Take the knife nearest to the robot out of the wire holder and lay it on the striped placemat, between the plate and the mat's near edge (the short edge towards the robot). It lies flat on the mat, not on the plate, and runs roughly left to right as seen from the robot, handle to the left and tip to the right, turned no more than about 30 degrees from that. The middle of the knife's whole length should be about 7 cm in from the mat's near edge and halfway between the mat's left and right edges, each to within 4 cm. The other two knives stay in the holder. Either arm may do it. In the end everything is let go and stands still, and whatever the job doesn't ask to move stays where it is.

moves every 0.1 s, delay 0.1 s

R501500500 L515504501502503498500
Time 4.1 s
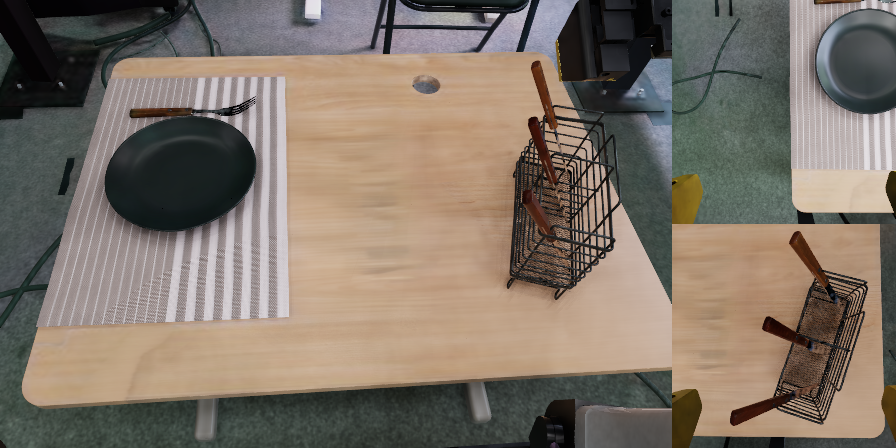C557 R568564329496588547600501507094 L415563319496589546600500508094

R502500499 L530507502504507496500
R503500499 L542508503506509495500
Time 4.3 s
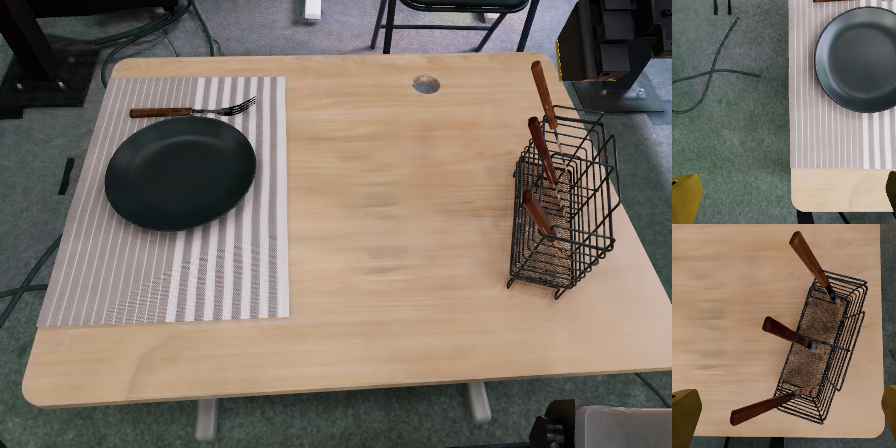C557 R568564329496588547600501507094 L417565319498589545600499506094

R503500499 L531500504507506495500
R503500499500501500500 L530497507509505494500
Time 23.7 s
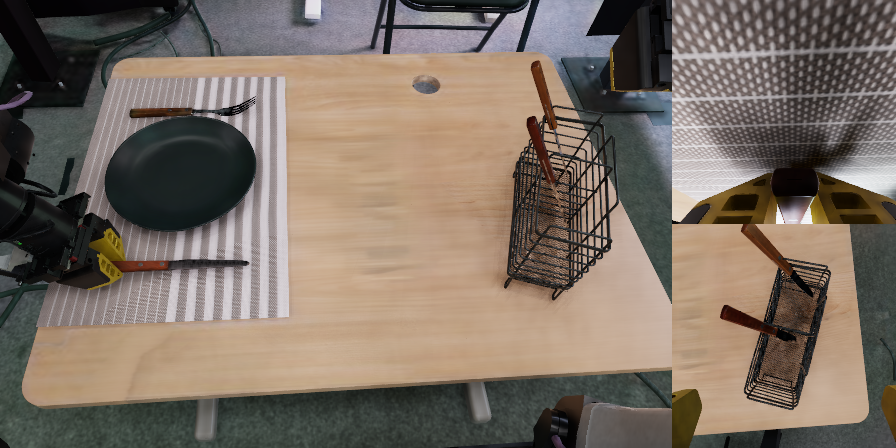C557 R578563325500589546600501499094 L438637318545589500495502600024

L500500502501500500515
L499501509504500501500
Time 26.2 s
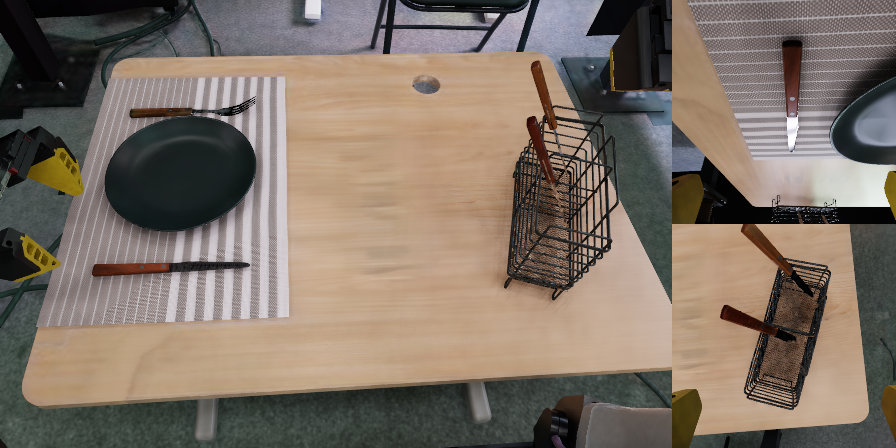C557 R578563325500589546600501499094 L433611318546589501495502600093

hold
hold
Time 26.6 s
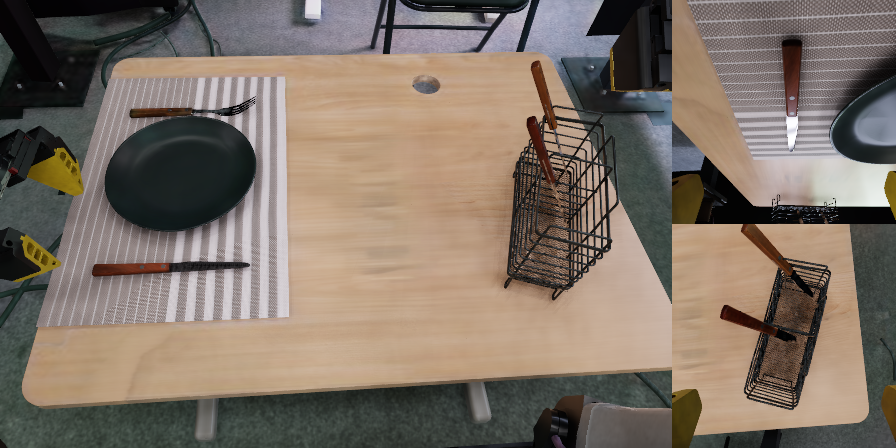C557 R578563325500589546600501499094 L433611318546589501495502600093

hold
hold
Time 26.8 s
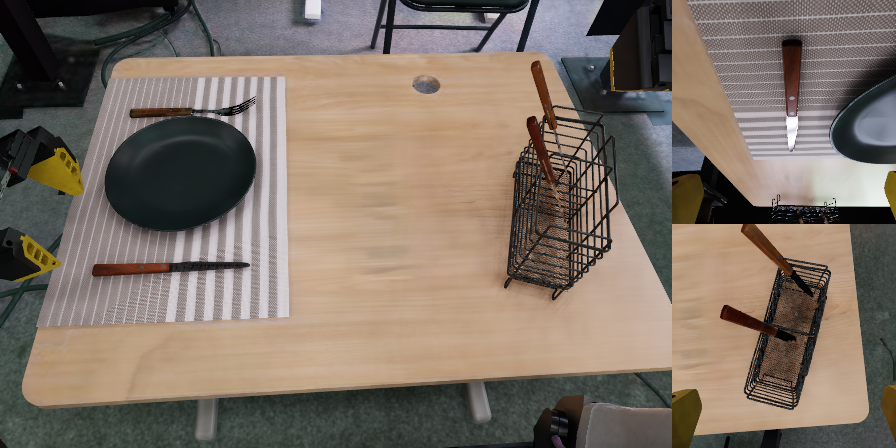C557 R578563325500589546600501499094 L433611318546589501495502600093

hold
hold
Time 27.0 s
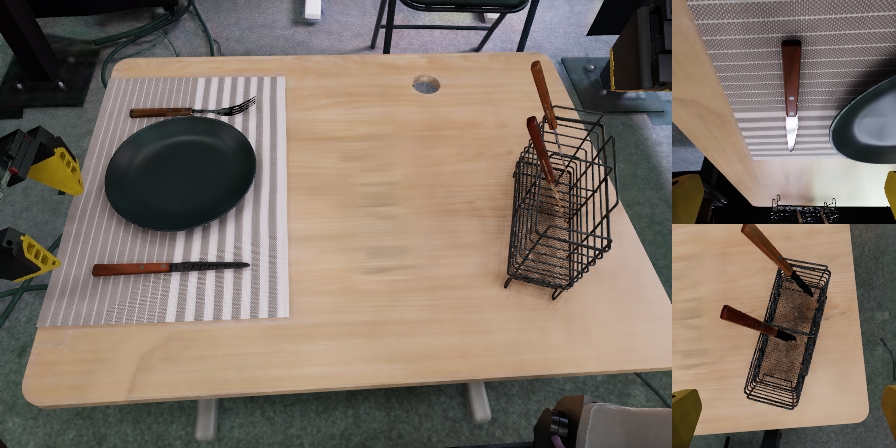C557 R578563325500589546600501499094 L433611318546589501495501600093

hold
hold
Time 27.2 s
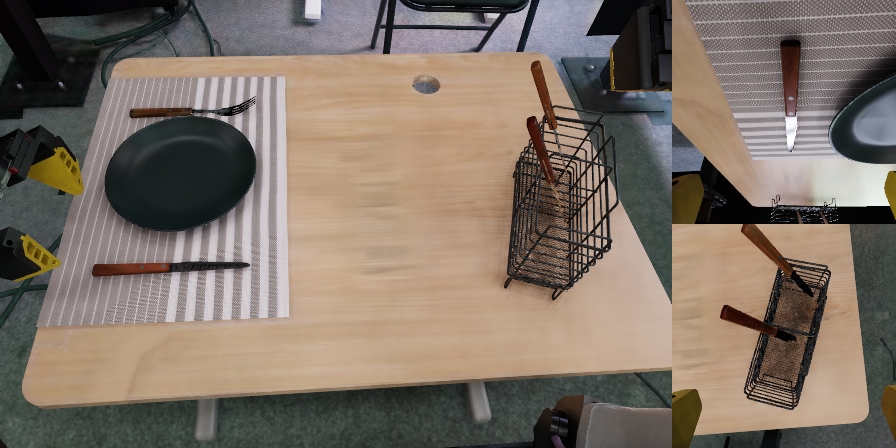C557 R578563325500589546600501499094 L433611318546589501495501600093

done
